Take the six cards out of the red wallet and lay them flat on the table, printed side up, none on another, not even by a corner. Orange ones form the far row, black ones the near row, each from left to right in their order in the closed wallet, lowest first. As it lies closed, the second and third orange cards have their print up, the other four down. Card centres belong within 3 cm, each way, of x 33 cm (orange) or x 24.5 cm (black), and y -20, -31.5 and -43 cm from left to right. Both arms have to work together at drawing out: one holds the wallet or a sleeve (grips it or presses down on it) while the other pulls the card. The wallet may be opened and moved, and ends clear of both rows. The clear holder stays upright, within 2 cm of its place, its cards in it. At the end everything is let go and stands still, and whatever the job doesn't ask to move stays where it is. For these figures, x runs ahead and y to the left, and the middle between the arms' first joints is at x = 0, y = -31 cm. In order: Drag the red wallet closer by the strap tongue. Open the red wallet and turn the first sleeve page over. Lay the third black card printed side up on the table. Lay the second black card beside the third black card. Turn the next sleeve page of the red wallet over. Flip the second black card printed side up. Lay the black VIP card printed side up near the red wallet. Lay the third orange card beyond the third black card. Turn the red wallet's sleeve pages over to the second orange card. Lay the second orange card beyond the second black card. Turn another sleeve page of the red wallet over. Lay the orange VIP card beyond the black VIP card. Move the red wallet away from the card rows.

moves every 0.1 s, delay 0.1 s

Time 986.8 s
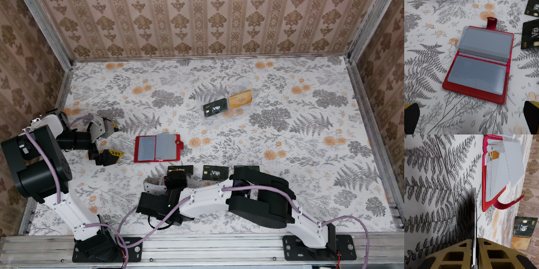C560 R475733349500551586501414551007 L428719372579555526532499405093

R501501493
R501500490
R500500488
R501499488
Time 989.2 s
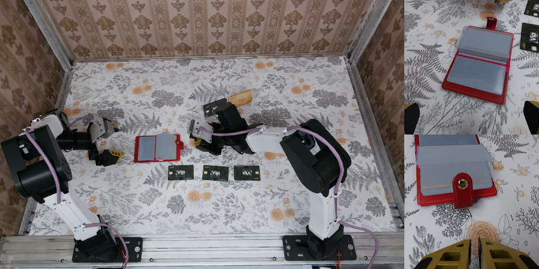C560 R488730377426564520517488598008 L428719372579555526532499405093

R491498486489480510500
R496493476493486507500
R495490482497489507500
R495490487498491507500
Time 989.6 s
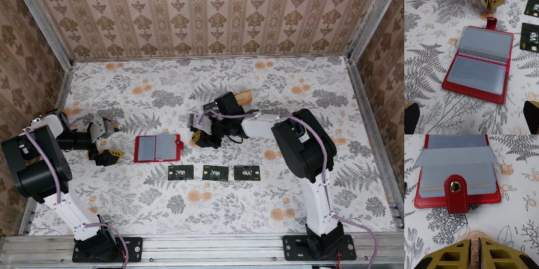C560 R486733379422562504505500600008 L428719372579555526532499405093

R495489490499492507500
R495490491500493506500
R496490492500493506500
R496490492500493506500
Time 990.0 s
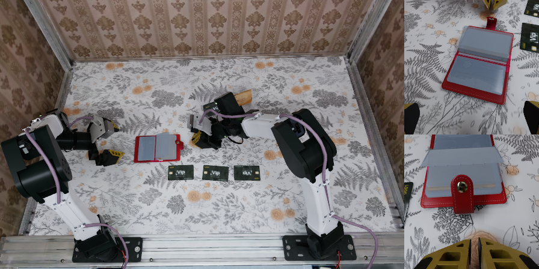C560 R486733378422562502503502600008 L428719372579555526532499405093

R495490492500493506500
R495490493500493506500
R495490493501494506500
R495489493501494506500
R495489493501494506500
R495489493501494506500
R495489493501494506500
R495489493501494506500
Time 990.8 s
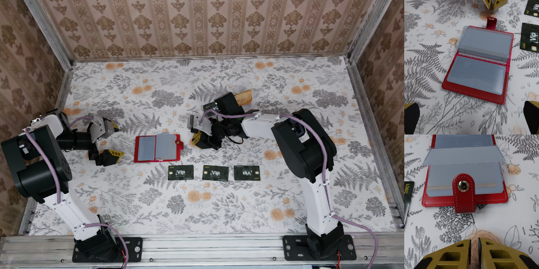C560 R486733378422562501503502600008 L428719372579555526532499405093

R495490494501494506500
R496491496501495505500
R497493498501497504500
R498494499501498503500
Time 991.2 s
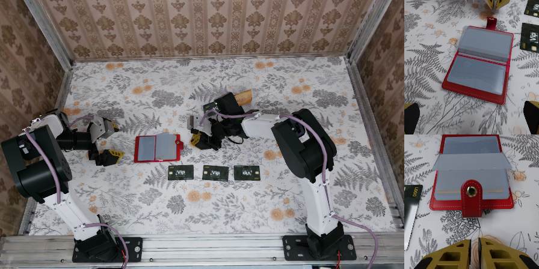C560 R485732376420560498499502600008 L428719372579555526532499405093

R498494500
R499495500
R499495500
R499495500
R499495501
R499495501
R499495501
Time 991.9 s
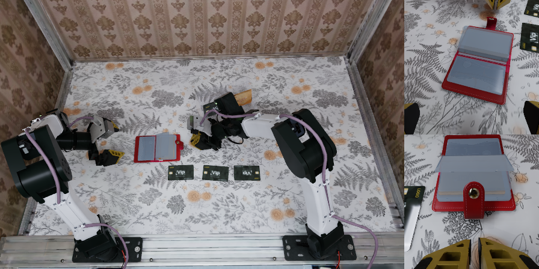C560 R485731376419559497498502600008 L428719372579555526532499405093

R499495501
R499496501
R499496501
R499496501
R499496501
R495498501501500501538
R490499500501500501538
R485501500502500501521
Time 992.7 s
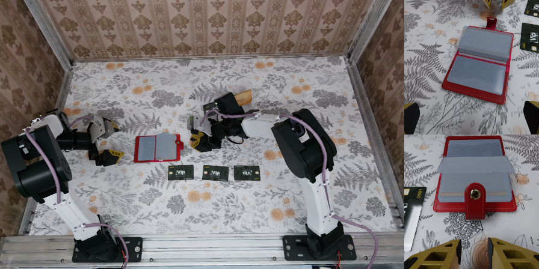C560 R485731376419559496497503600034 L428719372579555526532499405093

R481502500
R476504502
R473506505
R471508508500503499500
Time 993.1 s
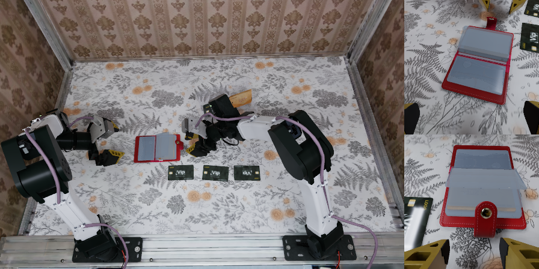C560 R480730373418557495494500600044 L428719372579555526532499405093

R472509508499504499500
R475509509499505498500
R478509508499505498500
R481508509499505498500
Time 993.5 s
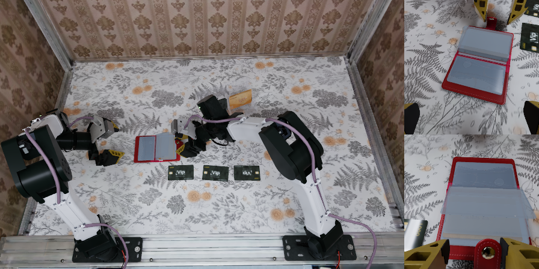C560 R471730373418556493492500600044 L428719372579555526532499405094

R482508508500505498500
R484508508500505498500
R486509508499505498500
R488509508499505498500
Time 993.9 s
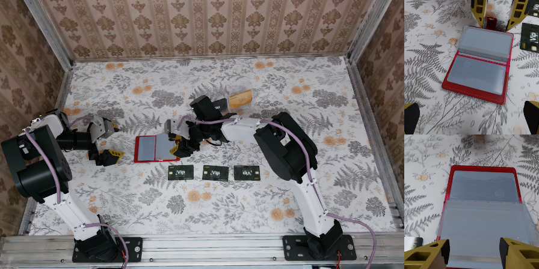C560 R467730373418556494492500600044 L428719372579555526532499405094

R490509509499505498500
R492508508499505499500
R492506507499505500500
R491504506499504502500
